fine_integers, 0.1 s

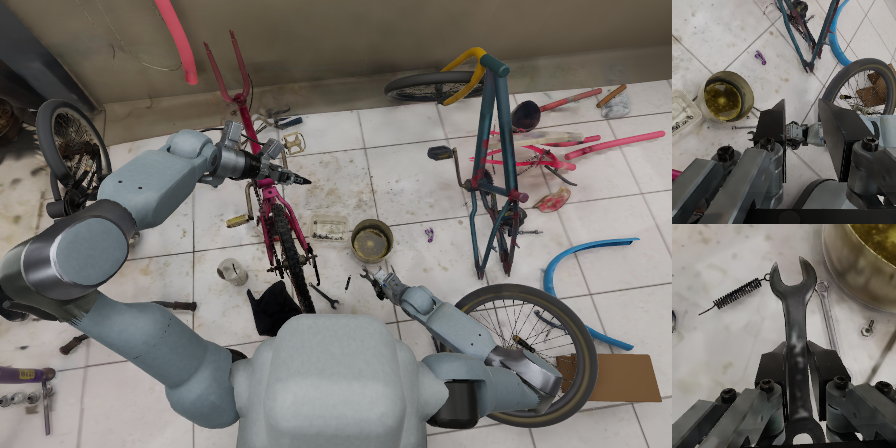R 317 -146 101, 35 35 -87, 71 -71 0, 14. L 487 84 620, 11 -76 -64, -57 -58 58, 22. Camera 63 -2 1463, 34 0 -94, 2 -100 0
31734,-14566,10067,-26421,-10909,-7048,1383,48688,8397,62026,22192,-6348,4434,2153

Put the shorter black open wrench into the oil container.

35337,-14557,11817,-26237,-11395,-6929,0,48687,8397,62017,22196,-6354,4432,2166
